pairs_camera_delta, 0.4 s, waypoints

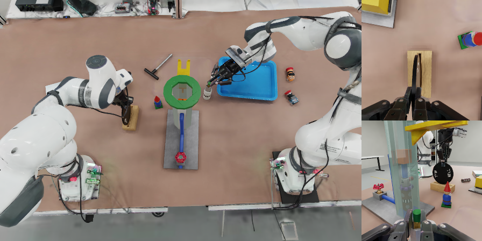R 152 -190 1123, -80 59 0, -56 -76 31, 13. L -274 -68 1065, 2 37 93, 100 7 -4, 6. Camera 1120, -2 -37 -93

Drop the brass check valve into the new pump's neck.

R: position x=+0 y=+0 z=+0 rotation rx=+0.0 ry=+0.1 rz=+0.0 grip=-13 | L: position x=+2 y=-3 z=+5 rotation rx=+0.3 ry=+0.3 rz=-0.1 grip=-6
